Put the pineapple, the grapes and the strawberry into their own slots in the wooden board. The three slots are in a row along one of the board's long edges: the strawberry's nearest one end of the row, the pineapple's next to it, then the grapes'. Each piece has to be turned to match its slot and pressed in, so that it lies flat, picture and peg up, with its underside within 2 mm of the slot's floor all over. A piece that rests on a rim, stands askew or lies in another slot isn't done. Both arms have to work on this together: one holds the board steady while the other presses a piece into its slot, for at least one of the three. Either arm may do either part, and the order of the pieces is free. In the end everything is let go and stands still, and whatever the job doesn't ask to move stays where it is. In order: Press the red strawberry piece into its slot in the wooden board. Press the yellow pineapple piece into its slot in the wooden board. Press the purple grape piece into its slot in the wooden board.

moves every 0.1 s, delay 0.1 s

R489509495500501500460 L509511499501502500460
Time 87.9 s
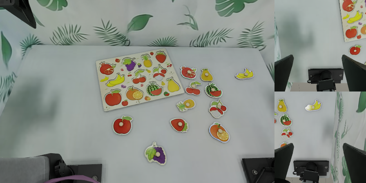C562 R616547323500586550600498504087 L441550316500588548600498504087

R478519491500501500460 L518521497501505500460
R460531482501505500463 L533535494504513501460
R451534475503509500484 L543542492508519501460
R447538470503514500492 L549547488510525501461
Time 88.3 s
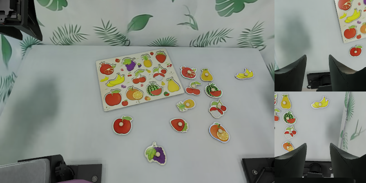C562 R606557320498588548600499507036 L448560316504587550600498494029

R449540472503518500500 L549549487510529500482
R451543475503522500500 L549551487510533500500
R452543477504524500500 L551551488510536499500
R453541479505526500500 L553552488510539497500
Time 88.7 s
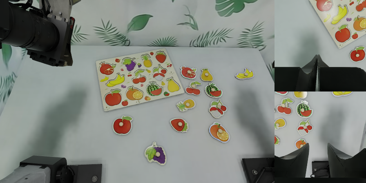C562 R585573309502589546600497502032 L464579313519580557594502465000

R452540481507527501500 L553551488511541496500
R450543485507528501500 L553551486511543494500
R449546485507528501500 L553551485510545493500
R447546485508527502500 L548546485509543492500
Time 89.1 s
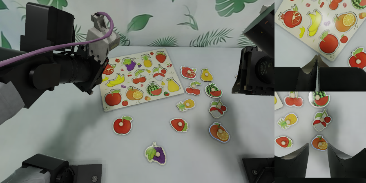C562 R566588300513589545599493486032 L479598311544572554573506432000

R446546484508526503500 L544544485507540492500
R451543486508524503500 L533533487505530493500
R453537489508523504500 L525523488503521495500
R457528496509518507500 L517510492502513496500
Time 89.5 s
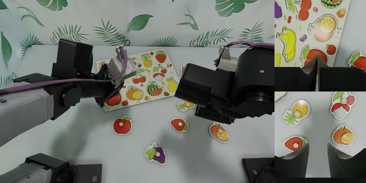C562 R551606291526587542593488467032 L489613309564566540547507412000

R461523499509514508500 L512502494501508497500
R474513499507509506500 L508499496501505497500
R482506499506506504500 L507498497501504498500
R486499501505503504500 L506498497501504498500
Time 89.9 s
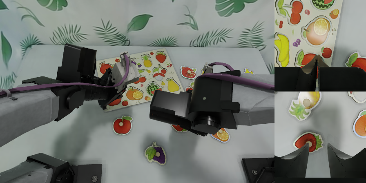C562 R543616288530586541589491455032 L491615308567565537542507410000

R487497501505502504500 L506498498501504498500
R489496503504501503500 L505498498501503498500
R489496503504500503500 L504499499
R491496504504500502500 L502500499
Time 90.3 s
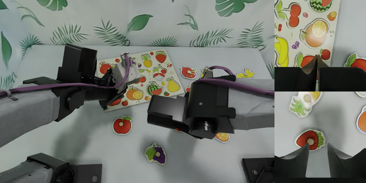C562 R542616287529586542588493452032 L492615307569563535540507409000

R491496504504499502500
R491496504504499502500
R492496505504499502500
R493497504503500502500
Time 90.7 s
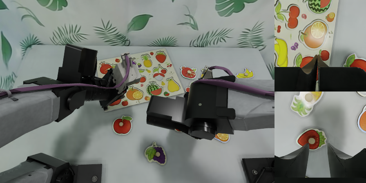C562 R541616287529586543588494452032 L492615307569563535539507408000

R496498503
R498499502
hold
hold
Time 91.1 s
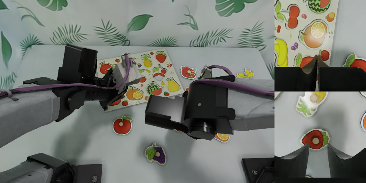C562 R539615288528585545588497452032 L492615307569563535539507408000

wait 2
R498505501 L502504500497500501500
R497510503 L504508501494500502500
R498513503 L503510500493500502500
R502512502 L502506503495499502500
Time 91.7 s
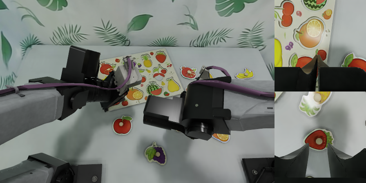C562 R538617289526585545588498452032 L493618305569566531538503408000

R504509501 L502501506497499501500
R506509501 L502499506498499501500
R507509501499500497500 L501500506498498501500
R509509500499500497500 L500503503497498501500
